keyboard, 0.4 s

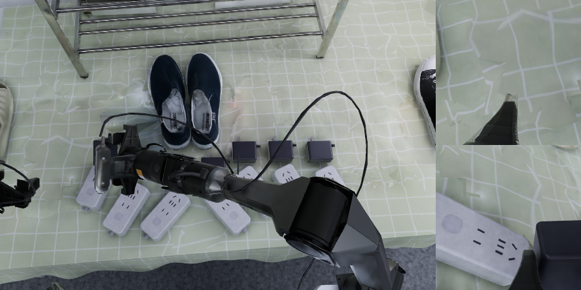R -232 743 293, -73 55 41, 7 -53 84, 56. L -411 732 236, 14 79 60, 98 -1 -21, 74. Camera 854, 0 92 39, 100 0 0

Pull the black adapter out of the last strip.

R> a5 r1 w10 i10 q6 l11 x6 L> a16 r3 w9 i2 q1
